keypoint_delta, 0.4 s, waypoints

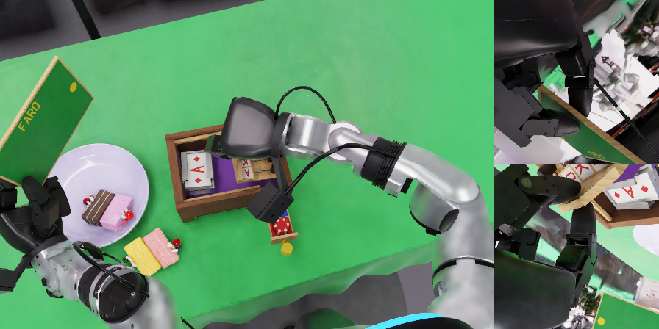R -18 632 299, -18 93 33, -98 -19 -2, 7, tips 16 75 128, 16 90 123, -32 41 64. L -303 550 221, 33 -73 59, 87 0 -49, 4, tips 7 -79 119, 7 -90 126, -39 -44 57. Camera 771, 0 92 40, 100 0 0

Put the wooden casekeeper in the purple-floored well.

R495500507489497501503500501t500499500i500500500 L500500500496500502504500498t500500500
